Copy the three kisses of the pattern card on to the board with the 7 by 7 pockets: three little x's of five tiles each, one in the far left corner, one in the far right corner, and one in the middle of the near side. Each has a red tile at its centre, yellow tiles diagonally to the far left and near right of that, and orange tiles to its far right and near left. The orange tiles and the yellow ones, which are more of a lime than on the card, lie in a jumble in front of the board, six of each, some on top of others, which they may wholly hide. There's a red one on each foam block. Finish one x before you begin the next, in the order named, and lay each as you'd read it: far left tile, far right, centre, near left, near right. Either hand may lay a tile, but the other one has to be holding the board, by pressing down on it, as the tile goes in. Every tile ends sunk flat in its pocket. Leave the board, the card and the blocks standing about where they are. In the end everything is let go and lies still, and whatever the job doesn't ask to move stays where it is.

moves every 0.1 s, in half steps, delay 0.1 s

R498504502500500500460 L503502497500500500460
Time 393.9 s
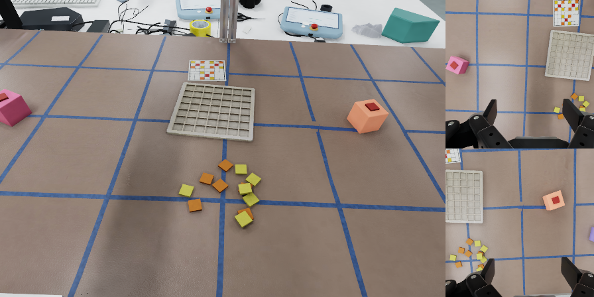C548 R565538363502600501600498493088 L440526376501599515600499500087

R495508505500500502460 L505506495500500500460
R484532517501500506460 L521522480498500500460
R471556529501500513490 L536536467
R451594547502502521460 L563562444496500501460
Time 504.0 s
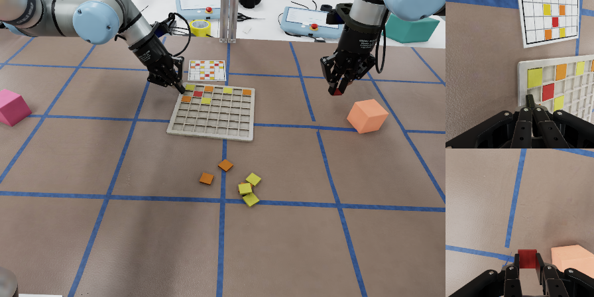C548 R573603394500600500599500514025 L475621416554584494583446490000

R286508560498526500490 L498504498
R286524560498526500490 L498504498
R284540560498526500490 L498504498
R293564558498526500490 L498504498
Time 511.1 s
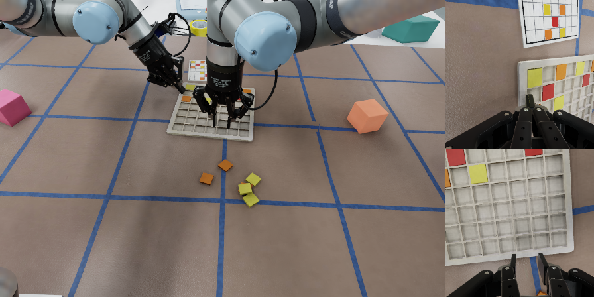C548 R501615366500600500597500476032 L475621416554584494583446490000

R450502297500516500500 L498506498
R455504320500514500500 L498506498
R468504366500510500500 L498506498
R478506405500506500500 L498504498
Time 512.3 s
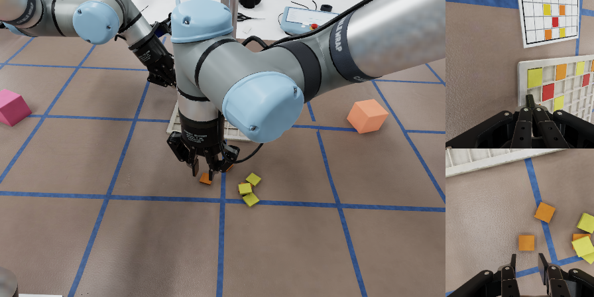C548 R493616335500600500595500469032 L475621416554584494583446490000

L498504498
R503512507 L498504498
R505522513 L498504498
R506532518 L498504498
R508540520 L498504498
R505540515 L498504498
R504538511 L498504498
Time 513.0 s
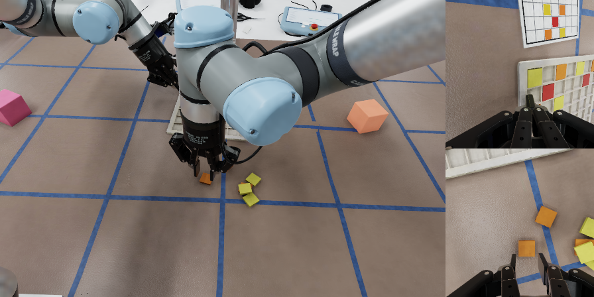C548 R494618337500600500595500469032 L475621416554584494583446490000

R503532505 L498504498
R502526502 L498504498
R502520500 L498504498
R502514500 L498504498
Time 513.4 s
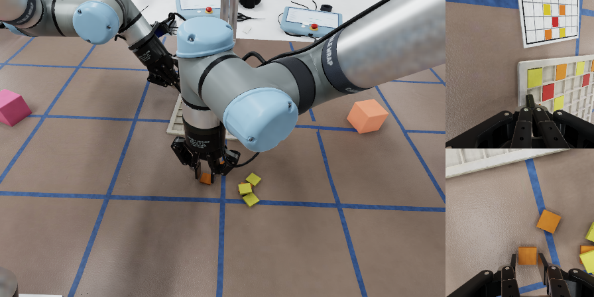C548 R494622338500600500595500469032 L475621416554584494583446490000

R502510500 L498504498
R500508500 L498504498
R500506500 L498504498
R500504500 L498504498
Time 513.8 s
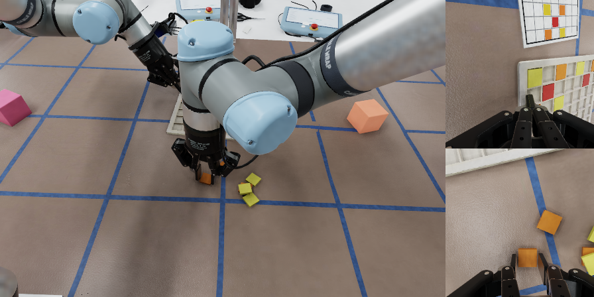C548 R494623338500600500595500469032 L475621416554584494583446490000

L498504498
L498504498
L498504498
L498504498
L498504498
R500498500500500500467 L498504498
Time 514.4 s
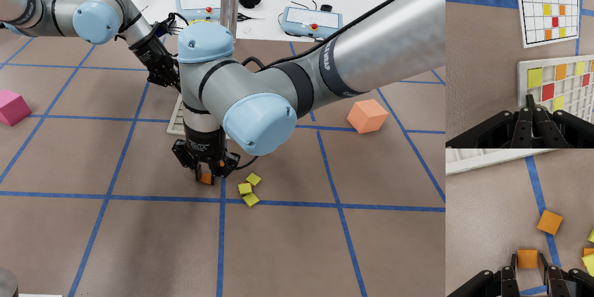C548 R494624338500600500595500469032 L475621416554584494583446490000

R500498500500500500467 L498504498
R500498500500500500467 L498504498
L498504498
R500498502500500500476 L498504498
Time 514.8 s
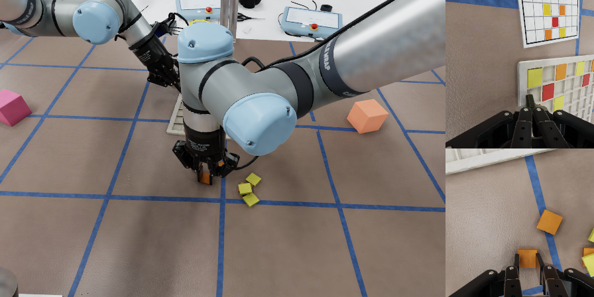C548 R494624338500600500595500469024 L475621416554584494583446490000

R500498502500500500476 L498504498
R500498502500500500476 L498504498
L498504498
L498504498
L498504498
L498504498
L498504498
L498504498
R500496500 L498504498
R500492500 L498504498
R501474504 L498504498
R502458509 L498504498
R506450538500498500490 L498504498
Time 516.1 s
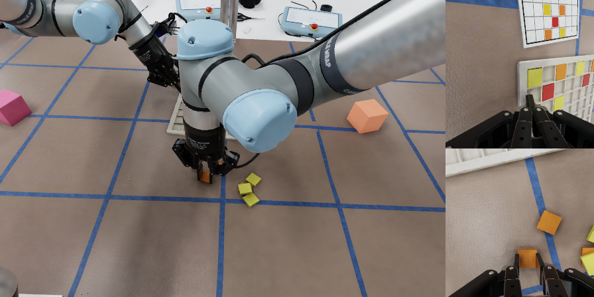C548 R494622338500600500595500469025 L475621416554584494583446490000

R512450566500494500490 L498504498
R521462613500490500490 L498504498
R527474649500486500490 L498504498
R534486681500484500490 L498504498
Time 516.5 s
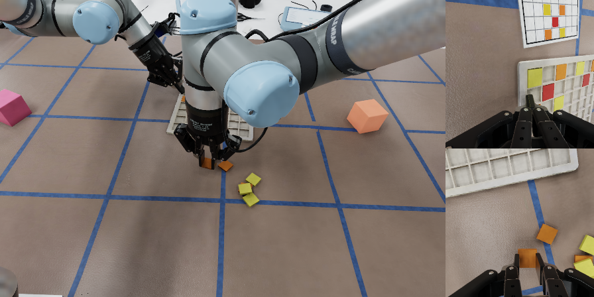C548 R495616346500600500596500471025 L475621416554584494583446490000

R538496701500482500490 L498504498
R542500714500482500490 L498504498
R542502720500480500490 L498504498
R541504716498480500490 L498504498
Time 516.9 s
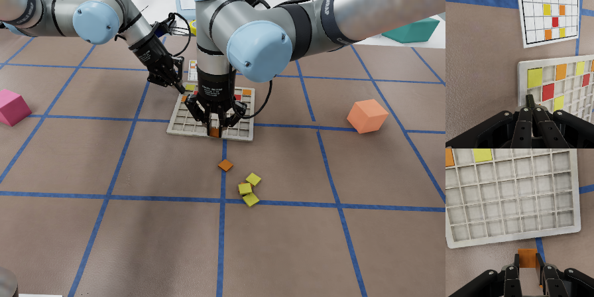C548 R499615369500600500597500478025 L475621416554584494583446490000

R540506711498480500490 L498504498
R535520679498484500490 L498504498
R531532650498486500490 L498504498
R522536605500490500490 L498504498
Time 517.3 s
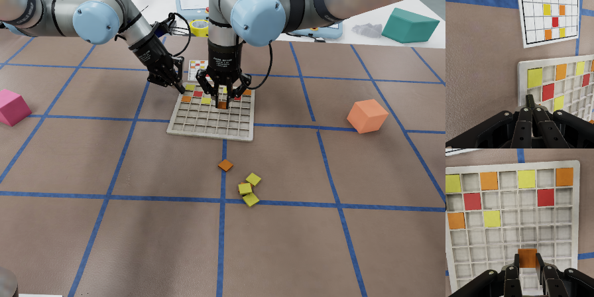C548 R504615394500600500599500486025 L475621416554584494583446490000

R516536567 L498504498
R508528539 L498504498
R504520519 L498504498
R502514511 L498504498
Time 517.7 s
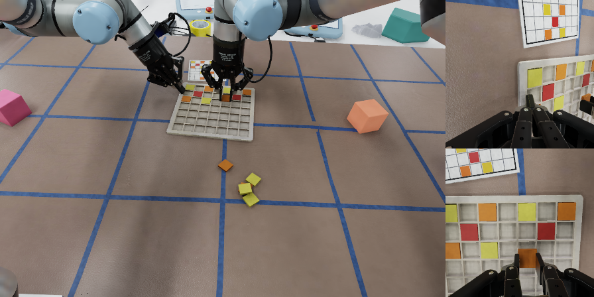C548 R506619404500600500599500489025 L475621416554584494583446490000

R501510504 L498504498
R500508502 L498504498
R500506500 L498504498
L498504498
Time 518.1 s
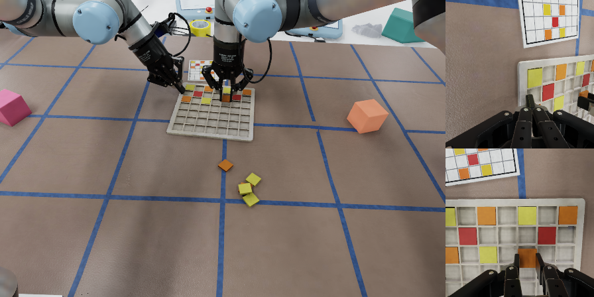C548 R506620405500600500599500489025 L475621416554584494583446490000

L498504498
L498504498
L498504498
L498504498
R500502498 L498504498
R500506498 L498504498
R500510498 L498504498
R500512498 L498504498
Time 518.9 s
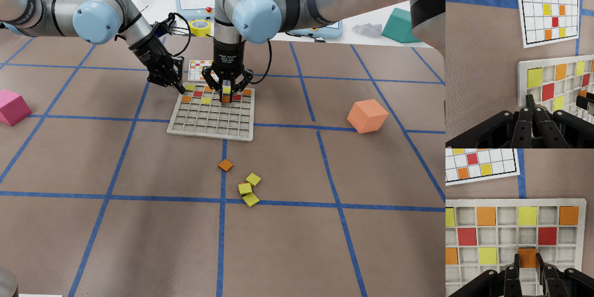C548 R506621405500600500599500489025 L475621416554584494583446490000

R500512498 L498504498
R500510498 L498504498
R500508498 L498504498
R500506498 L498504498
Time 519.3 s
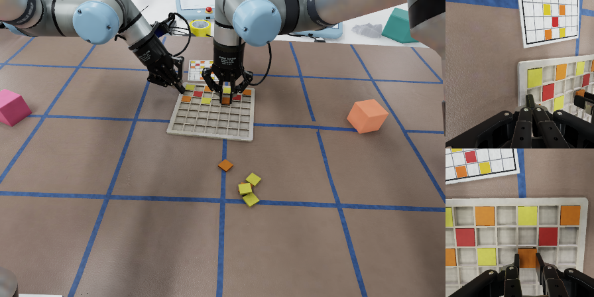C548 R506622405500600500599500489025 L475621416554584494583446490000

L498504498
L498504498
L498504498
L498504498
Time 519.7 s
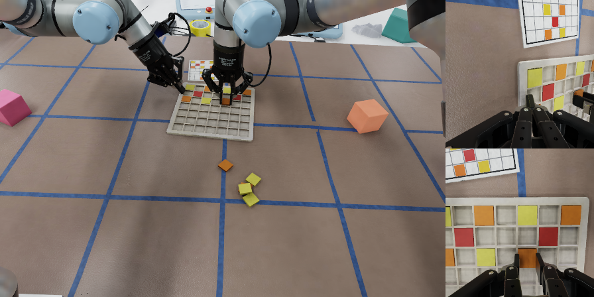C548 R506622404500600500599500489025 L475621416554584494583446490000

L498504498
L498504498
R500498500500500500514 L498504498
R500498500500500500508 L498506498
R500498500500500500508 L498506498
R500498500500500500508 L498506498
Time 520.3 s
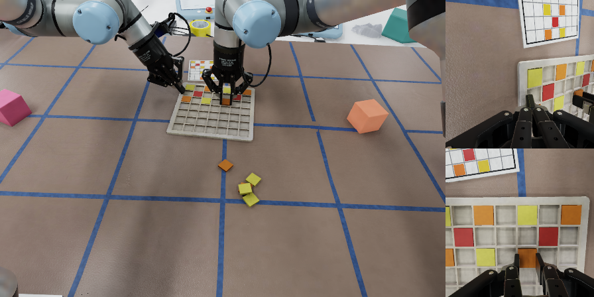C548 R506622404500600500599500489027 L475621416554584494583446490000

L498506498
L498506498
L498506498
L498504498
L498504498
L498504498
L498504498
L498504498
R500494502 L498504498
R500490502 L498504498
R502472492 L498504498
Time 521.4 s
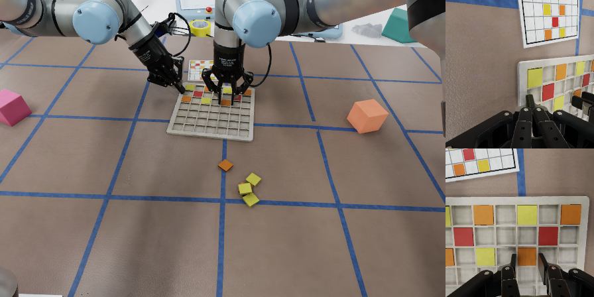C548 R506622404500600500599500489032 L475621416554584494583446490000

R502454480498500500500 L498504498
R506446442497496497500 L498504498
R511444404493494494500 L498504498
R514458358489488494500 L498504498
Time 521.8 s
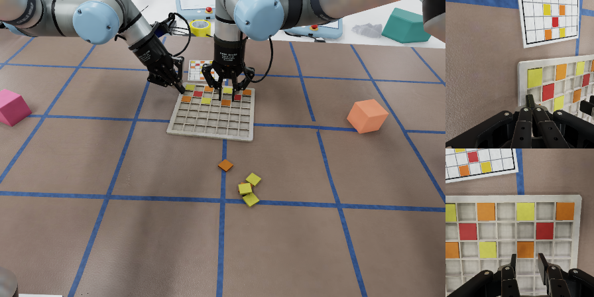C548 R507617402500600499599500489032 L475621416554584494583446490000

R520472322488486491500 L498504498
R522486296488484491500 L498504498
R525494280486482489500 L498504498
R525498272486482489500 L498504498
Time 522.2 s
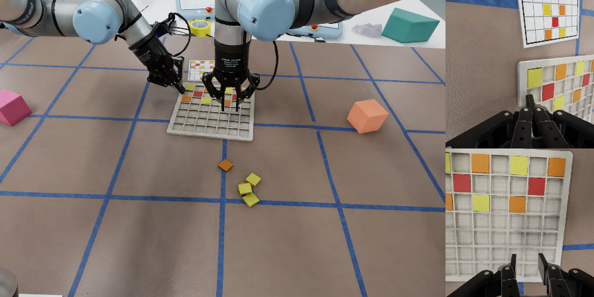C548 R509613383503600495600497495032 L475621416554584494583446490000

R526500268486482489500 L498504498
R527502271486482489500 L498504498
R527502273486482489500 L498504498
R524502296488484491500 L498504498
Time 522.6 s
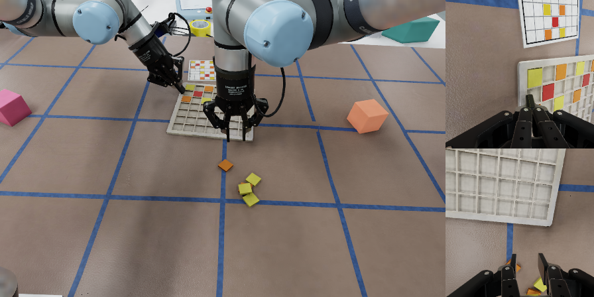C548 R511613356508599490600492502032 L475621416554584494583446490000

R523504319490484492500 L498504498
R517504365491488494500 L498504498
R512504404495492495500 L498504498
R509504441497496497500 L498504498
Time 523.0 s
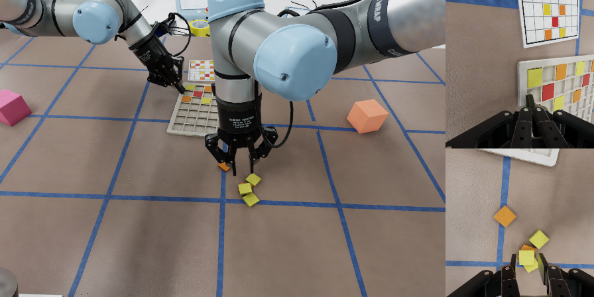C548 R514613334512598486599489509032 L475621416554584494583446490000

R505502466 L498504498
R504502482 L498504498
R502502490 L498504498
R501502494 L498504498
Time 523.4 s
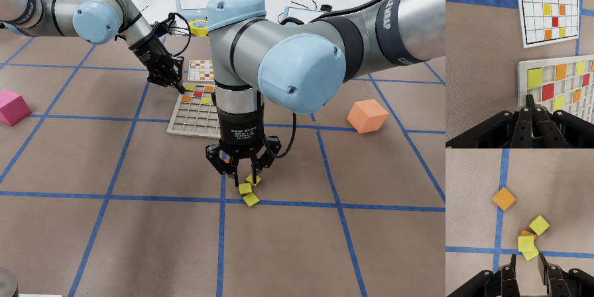C548 R514613329513598485599488510032 L475621416554584494583446490000

R501502496 L498504498
R501502496 L498504498
L498504498
L498504498
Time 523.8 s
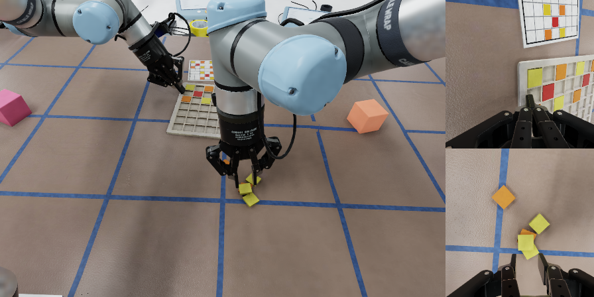C548 R514613328513598485599488510032 L475621416554584494583446490000

L498504498
L498504498
L498504498
R501506504 L498504498
R500512508 L498504498
R500518510 L498504498
R501522513 L498504498
R501524513 L498504498
R501524513 L498504498
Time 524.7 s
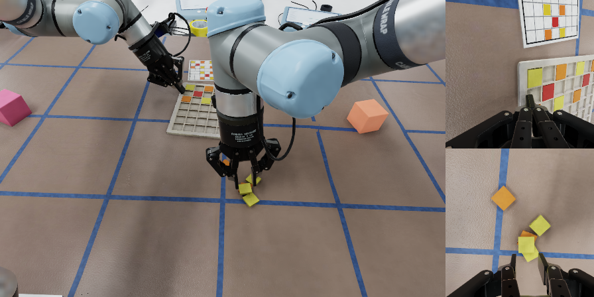C548 R514614329513598485599488510032 L475621416554584494583446490000

R502526511 L498504498
R502526509 L498504498
R503526505 L498504498
R504528501 L498504498
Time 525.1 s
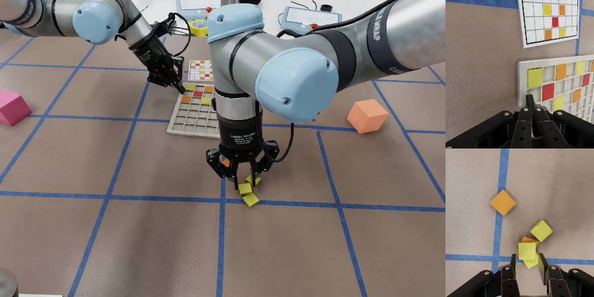C548 R514617330513598485599488510032 L475621416554584494583446490000

R504524501 L498504498
R504522499 L498504498
R504518501 L498504498
R504514501 L498504498
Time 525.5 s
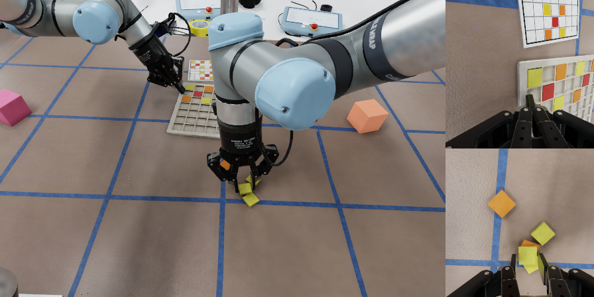C548 R515620330513598485599488510032 L475621416554584494583446490000

R502510500 L498504498
R502506500 L498504498
R502504500 L498504498
L498504498
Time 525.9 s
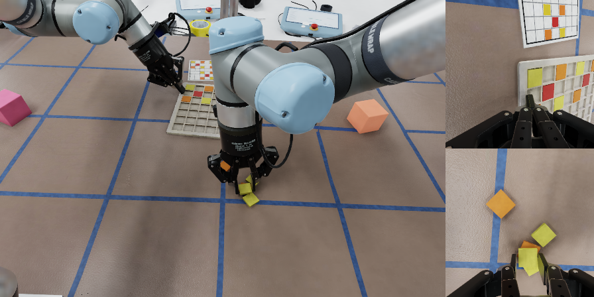C548 R515621330513598485599488510032 L475621416554584494583446490000

L498504498
L498504498
L498504498
L498504498
L498504498
R500500500500500502467 L498504498
R500500500500500502467 L498504498
R498500500500500502467 L498504498
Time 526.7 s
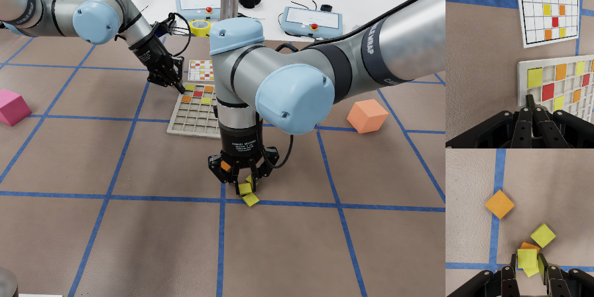C548 R515621330513598485599488510032 L475621416554584494583446490000

L498504498
R498498500500500500476 L498504498
R500498500500500500476 L498506498
R500498500500500500476 L498506498
L498506498
L498506498
L498504498
L498504498
L498506498
L498506498
R500496502 L498506498
R500492502 L498506498
R499476504 L498506498
R500464508 L498506498
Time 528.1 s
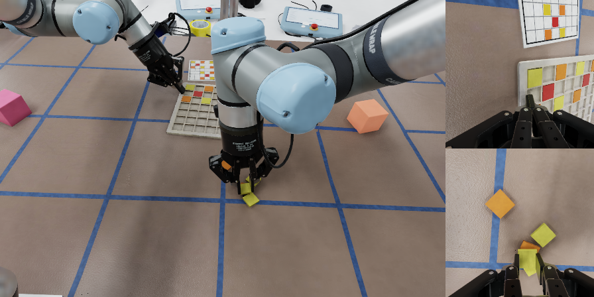C548 R515621330513598485599489510025 L475621416554584494583446490000

R501462531502502500490 L498506498
R505464554504504501490 L498504498
R508474596505508503490 L498504498
R511484631509510506490 L498504498
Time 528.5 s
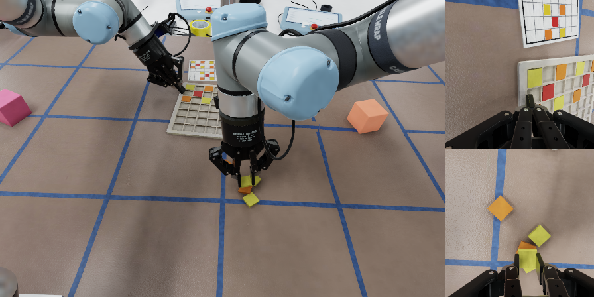C548 R515617333512598485599489510025 L475621416554584494583446490000

R514494665510514508490 L498504498
R515498685510516508490 L498504498
R516502702512516509490 L498504498
R516502708512518509490 L498504498
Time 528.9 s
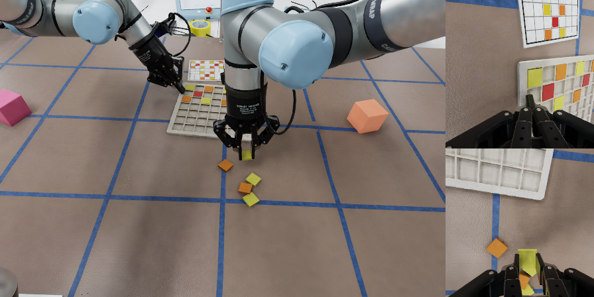C548 R517615354508599489600492503025 L475621416554584494583446490000

R517504712514518509490 L498504498
R517504714514518509490 L498504498
R517506706514516509490 L498504498
R517508698512516509490 L498504498
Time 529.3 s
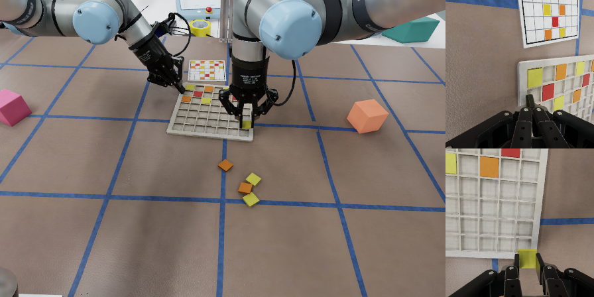C548 R518615376504600494600495496025 L475621416554584494583446490000

R515520667510514508490 L498504498
R512532636509510506490 L498504498
R508536594505508505490 L498504498
R505534560503504503490 L498504498
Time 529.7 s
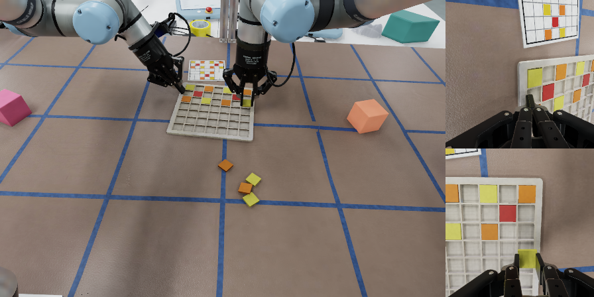C548 R520616397501600498600499491025 L475621416554584494583446490000

R503526533 L498504498
R502518517 L498504498
R502512509 L498504498
R501508504 L498504498
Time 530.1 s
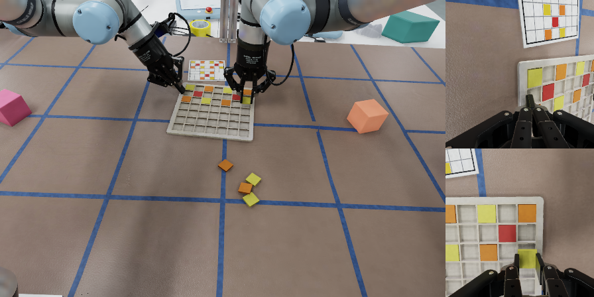C548 R521619402500600500599500489025 L475621416554584494583446490000

R500506502 L498504498
R500504502 L498504498
L498504498
L498504498
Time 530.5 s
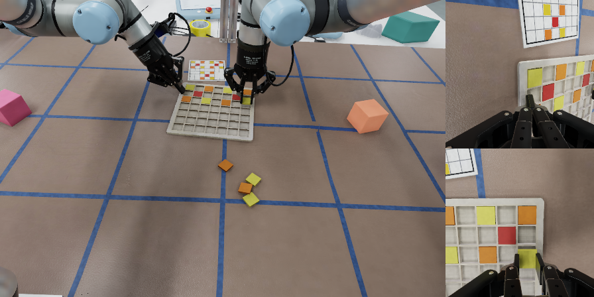C548 R521620403500600500599500489025 L475621416554584494583446490000

L498504498
L498504498
L498504498
R500504500 L498504498
R500508500 L498504498
R500510500 L498504498
R500512500 L498504498
R500512498 L498504498
R500510498 L498504498
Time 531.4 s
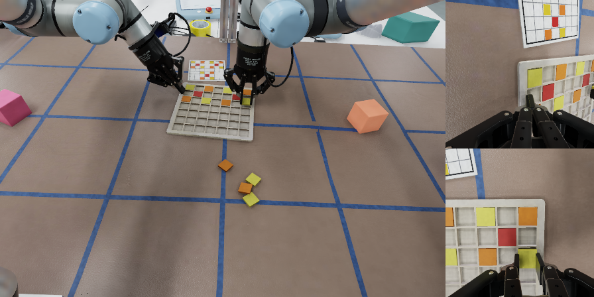C548 R520621403500600500599500489025 L475621416554584494583446490000

R500508498 L498504498
R500506498 L498504498
R500504498 L498504498
R500504498 L498504498
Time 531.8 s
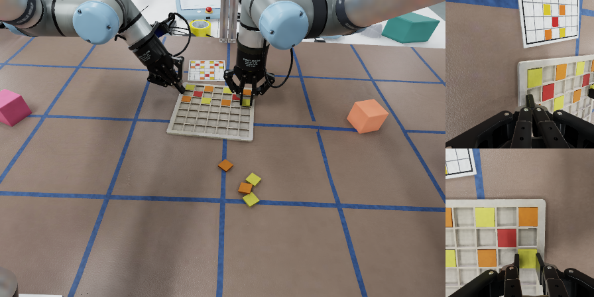C548 R520622403500600500599500489025 L475621416554584494583446490000

R500504498 L498504498
R500502498 L498504498
L498504498
L498504498
L498504498
L498504498
R500500500500500500514 L498504498
R500500500500500500508 L498504498
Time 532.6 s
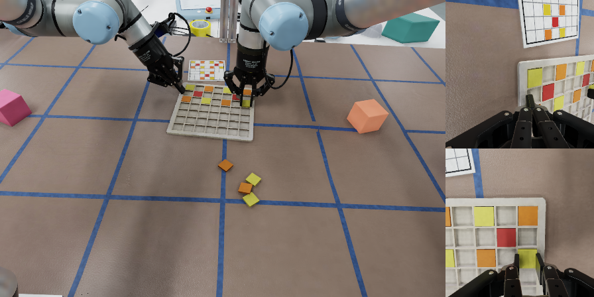C548 R521622403500600500599500489025 L475621416554584494583446490000

R500500500500500500508 L498504498
R500500500500500500508 L498504498
L498504498
L498504498
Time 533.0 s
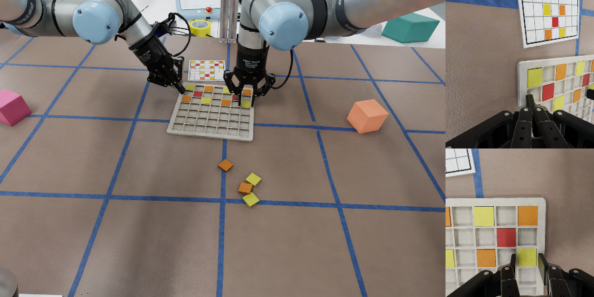C548 R521622403500600500599500489033 L475621416554584494583446490000

L498504498
L498504498
L498504498
L498504498
L498504498
L498504498
R500494500 L498504498
R500490500 L498504498
R502474492 L498504498
R501460486500498500500 L498504498
R499452457500490500500 L498504498
R500454426500482500500 L498504498
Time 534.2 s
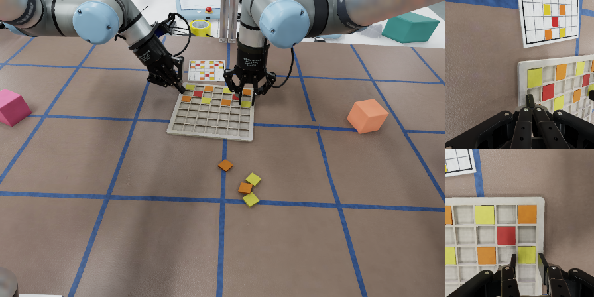C548 R521620402500600499599500490032 L475621416554584494583446490000

R499464383500470500500 L498504498
R498476348502462500500 L498504498
R498484321502454500500 L498504498
R498490303502450500500 L498504498
